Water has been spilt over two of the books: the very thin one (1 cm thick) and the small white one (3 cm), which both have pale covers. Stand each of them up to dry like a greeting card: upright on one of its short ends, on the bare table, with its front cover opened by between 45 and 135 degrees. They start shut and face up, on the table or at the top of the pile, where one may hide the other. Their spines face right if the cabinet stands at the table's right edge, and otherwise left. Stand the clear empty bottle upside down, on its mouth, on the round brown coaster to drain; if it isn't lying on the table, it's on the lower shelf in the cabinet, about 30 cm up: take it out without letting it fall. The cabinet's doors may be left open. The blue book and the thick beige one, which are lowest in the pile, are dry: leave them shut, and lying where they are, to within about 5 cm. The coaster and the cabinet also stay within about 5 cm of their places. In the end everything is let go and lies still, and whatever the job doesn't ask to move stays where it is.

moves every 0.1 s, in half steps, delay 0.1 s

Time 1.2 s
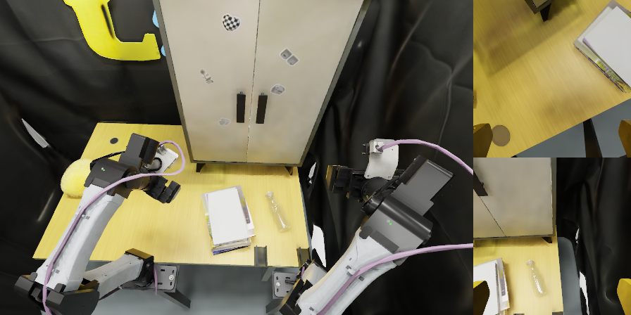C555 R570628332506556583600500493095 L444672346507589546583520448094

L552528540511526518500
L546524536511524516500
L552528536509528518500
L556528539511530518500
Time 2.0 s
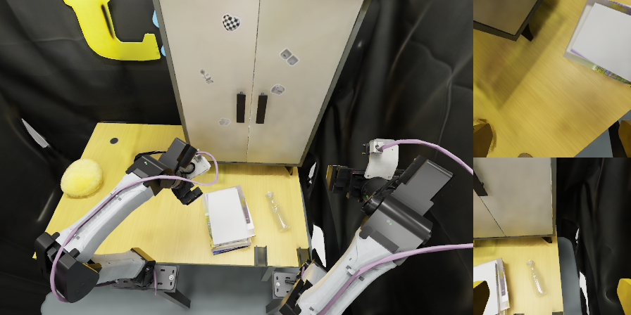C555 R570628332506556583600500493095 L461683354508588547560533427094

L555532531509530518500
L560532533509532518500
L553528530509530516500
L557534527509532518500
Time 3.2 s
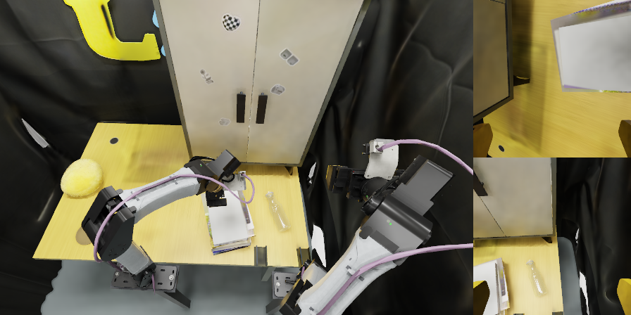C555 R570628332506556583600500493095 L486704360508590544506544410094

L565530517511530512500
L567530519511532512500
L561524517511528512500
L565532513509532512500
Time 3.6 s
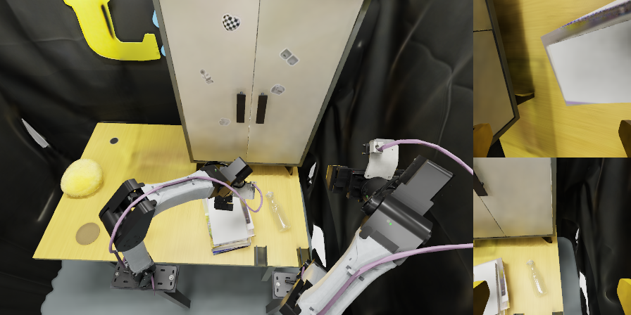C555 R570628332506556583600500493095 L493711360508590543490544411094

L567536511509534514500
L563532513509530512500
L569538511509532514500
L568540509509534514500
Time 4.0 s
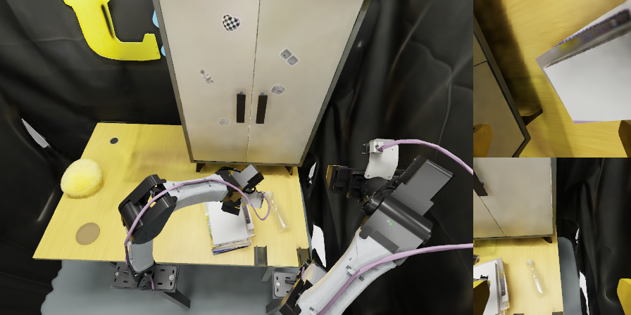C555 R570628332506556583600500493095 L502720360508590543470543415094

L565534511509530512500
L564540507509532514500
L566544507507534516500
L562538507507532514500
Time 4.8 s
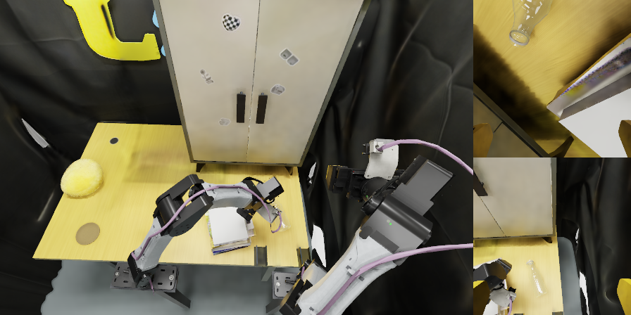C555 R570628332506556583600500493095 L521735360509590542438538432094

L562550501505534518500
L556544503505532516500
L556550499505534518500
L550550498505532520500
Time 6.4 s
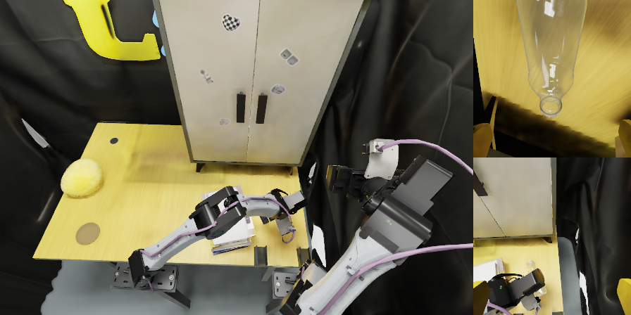C555 R570628332506556583600500493095 L543753360511590542410527464094

L498520494498504510500
L494514494498502508500
L494514496498500508500
L492514494498500506500
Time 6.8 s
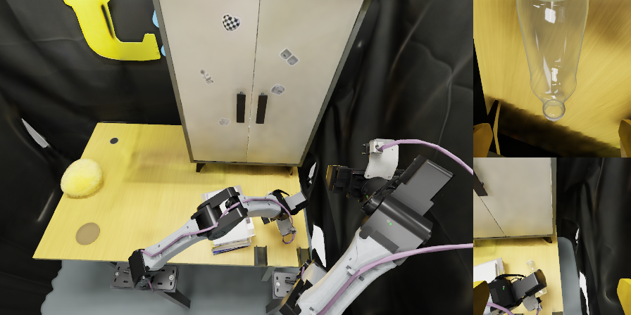C555 R570628332506556583600500493095 L544754360510590541410526466094

L494514494498500506500
L494512496
L496510496
L498504498
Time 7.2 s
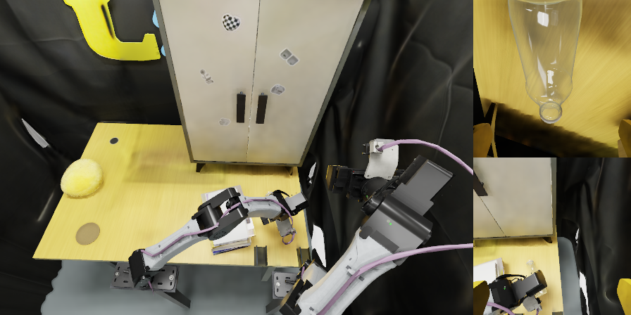C555 R570628332506556583600500493095 L543756359508591541409523466094

hold
L502496502
hold
hold
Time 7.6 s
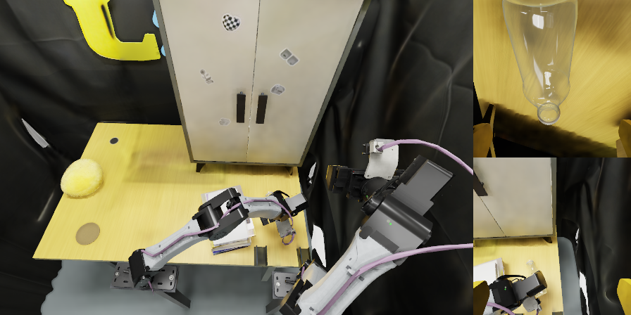C555 R570628332506556583600500493095 L543756359508591541409523466094

hold
L516524499502502500500
L530548497
L534564498500502500495
L526572497498502502495
L514564505
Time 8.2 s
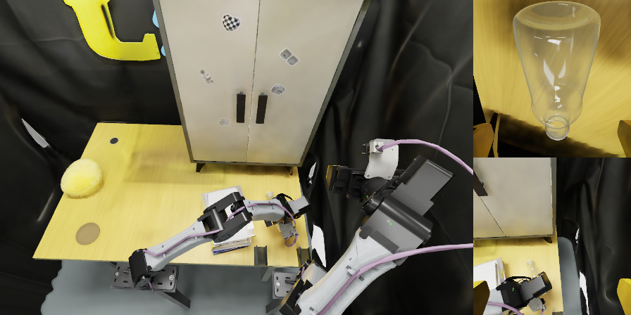C555 R570628332506556583600500493095 L548764359508591541408523468090

L511556516
L509550520
L507550520
L499534514498500500495
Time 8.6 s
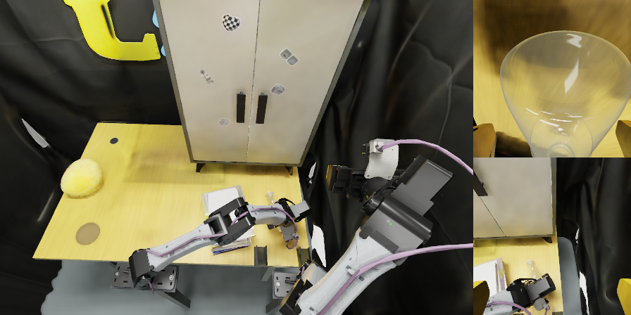C555 R570628332506556583600500493095 L551773360509590542408524468090

L492520510498500502495
L492506508498500500493
L494502508498500500495
L494502508
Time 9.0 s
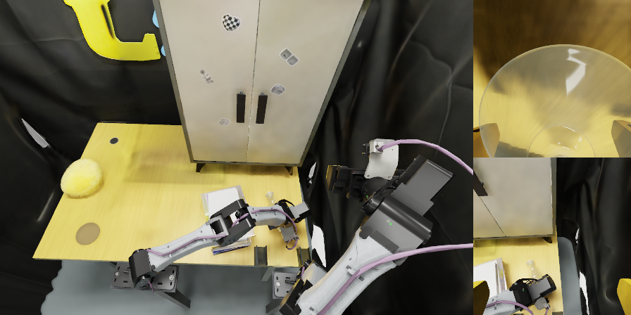C555 R570628332506556583600500493095 L551775360509591542408523468082

L494502508
L494502506
L498502504
L500502500498500500495
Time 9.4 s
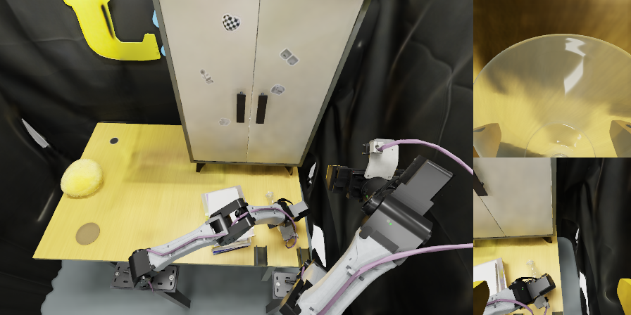C555 R570628332506556583600500493095 L550775362508591542408523467081

L502500496500502500495
L502500496500502500492
L502500496500500500492
L502502496500500500492
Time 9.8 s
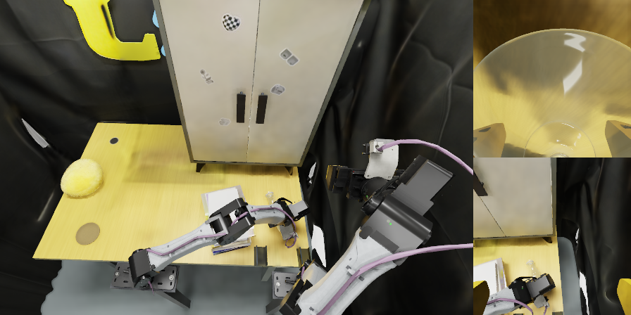C555 R570628332506556583600500493095 L550775362508591542408523468070

L502500496500500500492
L502500496500500500492
L500500498500500500492
L500500500500500500492
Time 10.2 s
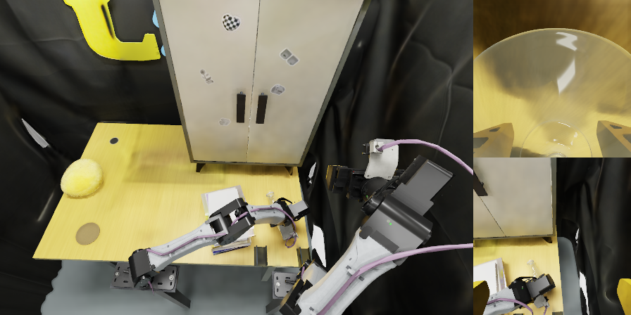C555 R570628332506556583600500493095 L550775362508591542408523468061

L500500500500500500492
L500500500500500500495
L500500500500500500495
L500470500500500500506
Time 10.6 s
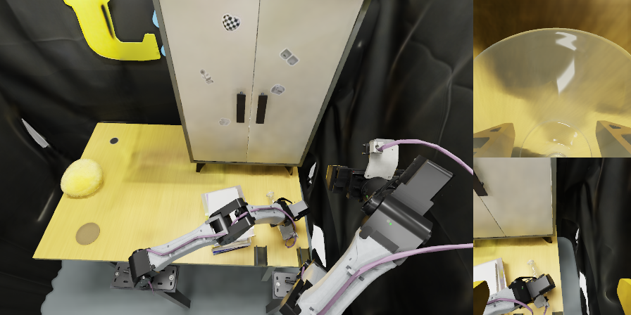C555 R570628332506556583600500493095 L550775362508591542408523468060

L500440500
L490406500500496496500
L484372505502492490500
L477338515507482476500
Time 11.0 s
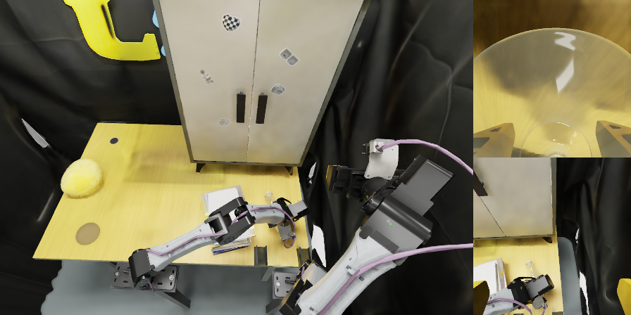C555 R570628332506556583600500493095 L545772360504592539407518467060

L497360522509484474500
L487360531510476465500
L474368535512470461500
L439366529510464461500
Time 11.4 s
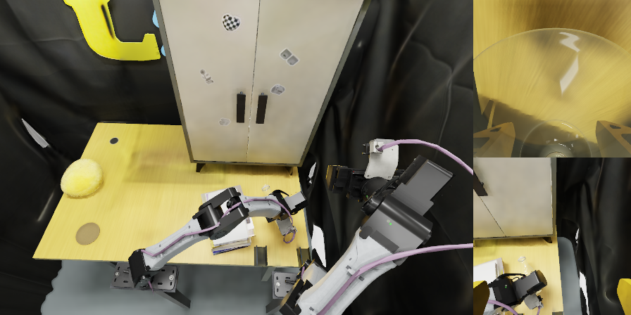C555 R570628332506556583600500493095 L542755361509590542412527461060

L432360535512460453500
L436358543518458447500
L438384545518462447500
L440412541516466453500
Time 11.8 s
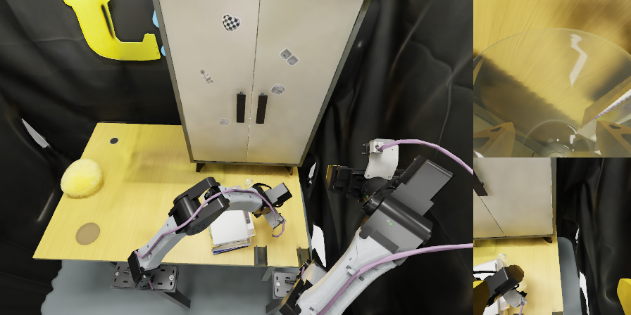C555 R570628332506556583600500493095 L525739364514587548427542446060

L442432537514468457500
L438444535514470459500
L438444535516472457500
L438442537516472457500
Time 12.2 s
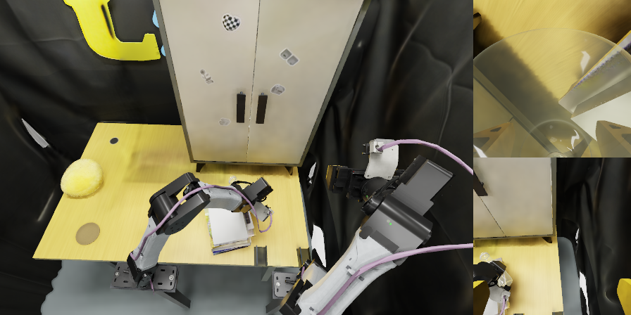C555 R570628332506556583600500493095 L512736366517584552440550438060

L464442536516478461500
L466442536516478461500
L458444534516478461500
L437448533516476461500
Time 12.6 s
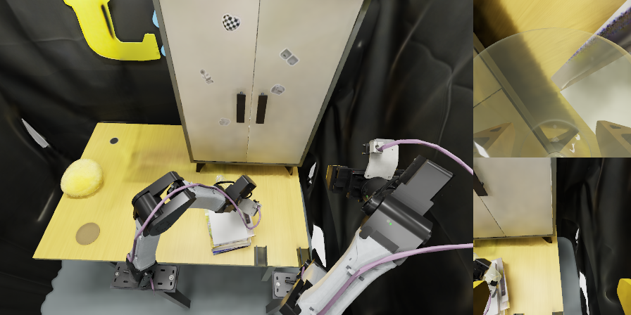C555 R570628332506556583600500493095 L501734368520580557453558434060

L453450532514480465500
L458448534516480465500
L455446532518480463500
L437446531518476461500
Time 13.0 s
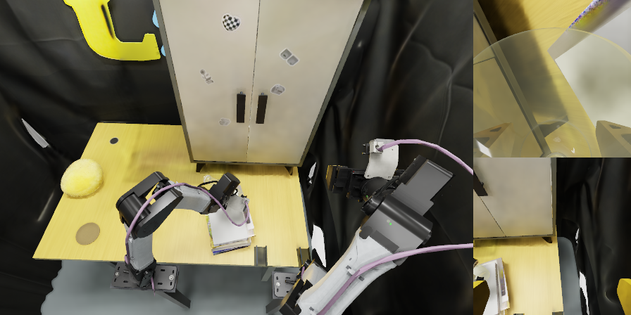C555 R570628332506556583600500493095 L490732371521577560467564430060

L451450530517480467500
L455448530518480465500
L451450528518480465500
L433452525518478463500
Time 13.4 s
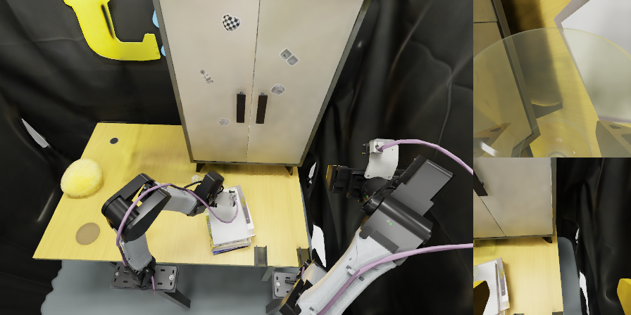C555 R570628332506556583600500493095 L479731373522573565482568429060

L449452526519482469500
L453450526521482467500
L451450526520482465500
L435452523520478463500
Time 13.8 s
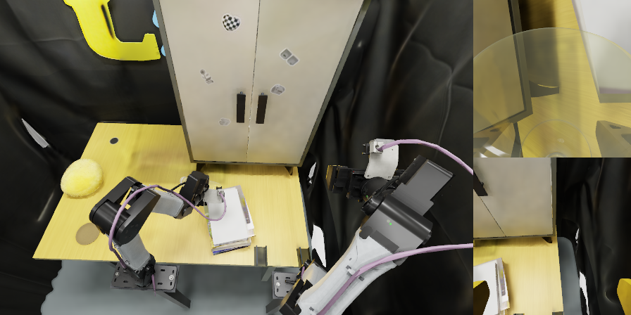C555 R570628332506556583600500493095 L466730374521569569498571429060

L449454524519482469500
L453454520521484469500
L449454518523484469500
L431454517523480467500
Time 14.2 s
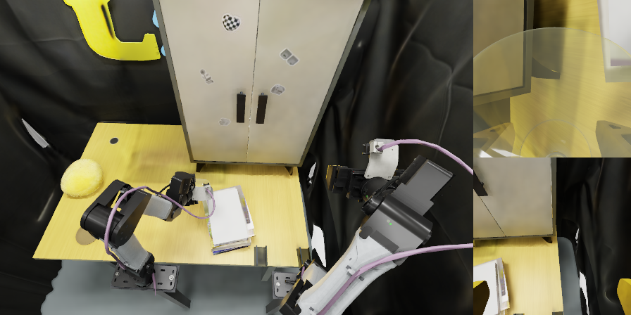C555 R570628332506556583600500493095 L456729375520566572512572431060

L447454518521484473500
L453452518523484471500
L447452516523484471500
L430458511523480469500
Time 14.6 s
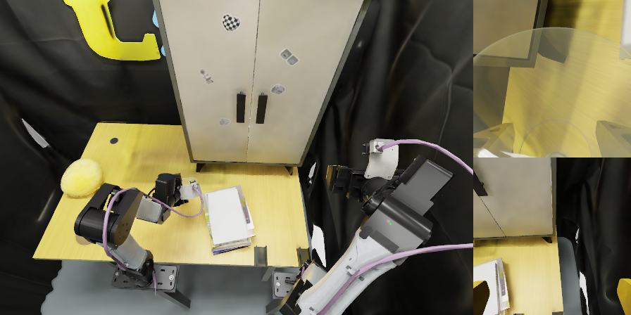C555 R570628332506556583600500493095 L444729375518562576529571436060

L445458515523484475500
L451458512523486475500
L444458511525486473500
L428464505523482471500
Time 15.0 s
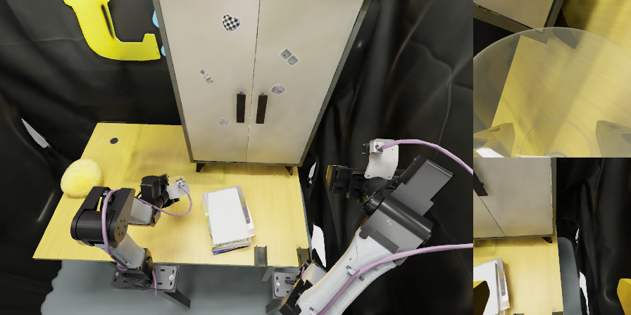C555 R570628332506556583600500493095 L432728375515557581545569443060

L444468507519486477500
L450470506519490479500
L446472504521488477500
L428476499519482475500
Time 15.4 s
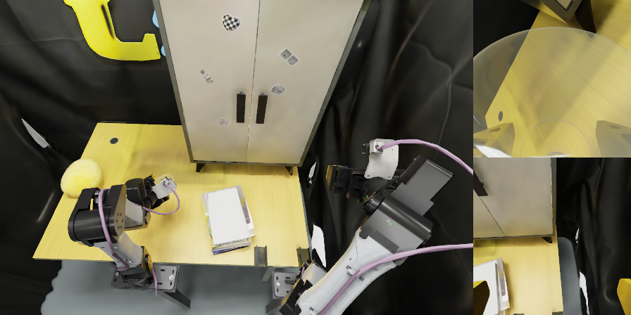C555 R570628332506556583600500493095 L421727375511553584558565451060

L446476500517488481500
L450470500519490481500
L444472499521488479500
L424476495519482477500
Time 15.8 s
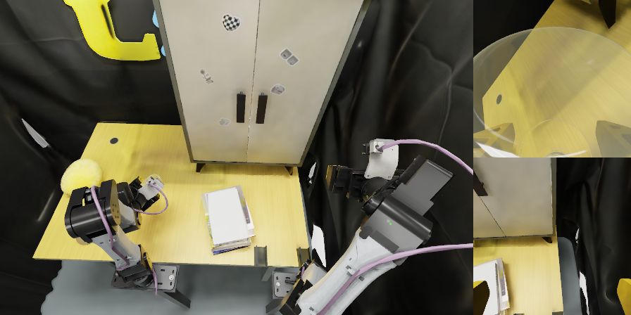C555 R570628332506556583600500493095 L411728373508551586568560458060

L444474501517488483500
L448470502519490483500
L440468503521488483500
L422474496521482481500
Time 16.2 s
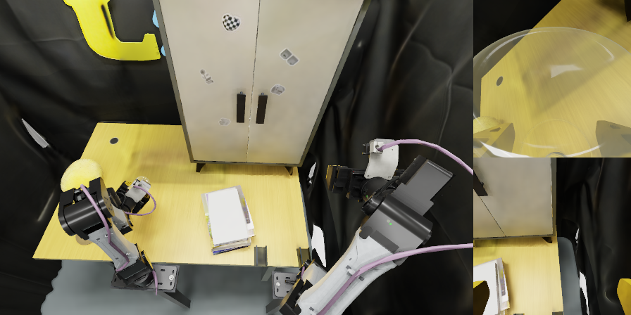C555 R570628332506556583600500493095 L400729370503548587579552468060

L440474499519488487500
L444472499519490487500
L440474495519488485500
L421478488519482483500
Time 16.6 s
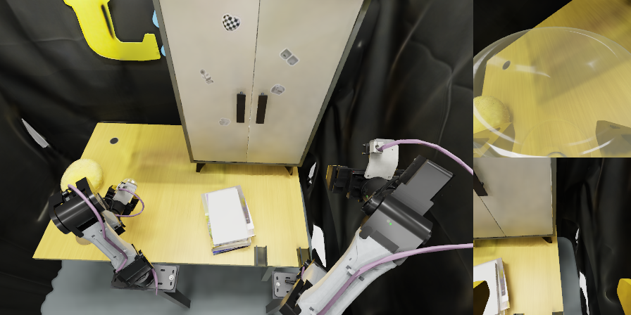C555 R570628332506556583600500493095 L388730367498545589588544480060

L440478493516486489500
L444480491515488487500
L441482485517488485500
L425488475517484481500
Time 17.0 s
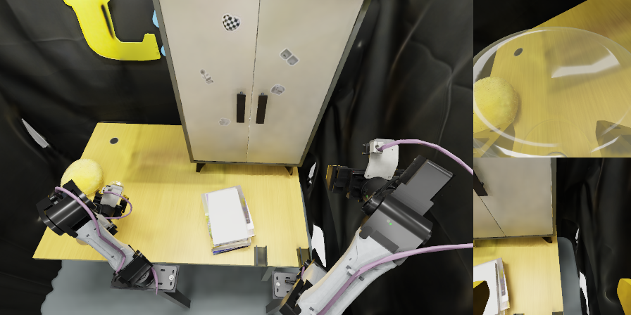C555 R570628332506556583600500493095 L378731364492542590593536491060

L441486483513486487500
L445484484514488489500
L445490478513488485500
L431498469513484481500
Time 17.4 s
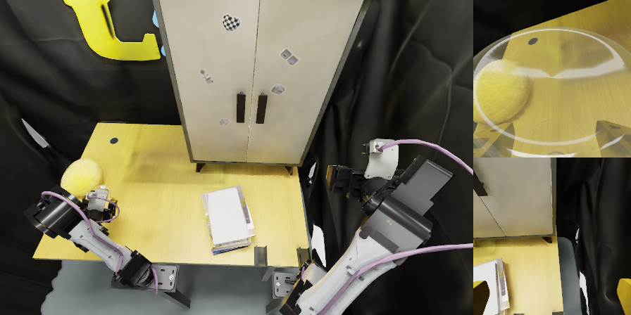C555 R570628332506556583600500493095 L368731360486540591596529502060

L445496472511486483500
L449496474509488484500
L447498474511488481500
L432504467511484477500
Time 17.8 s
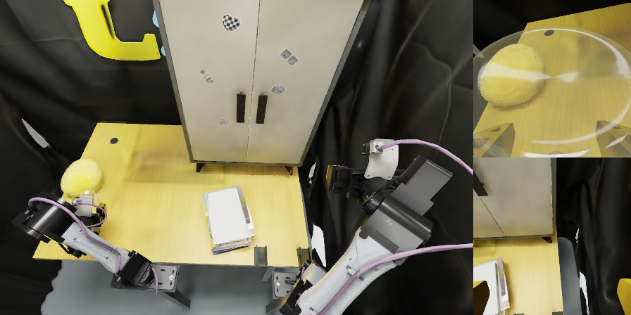C555 R570628332506556583600500493095 L357733355480539590597519513060

L447504470509486482500
L449504470509486482500
L449504472509486480500
L439506469509484478500
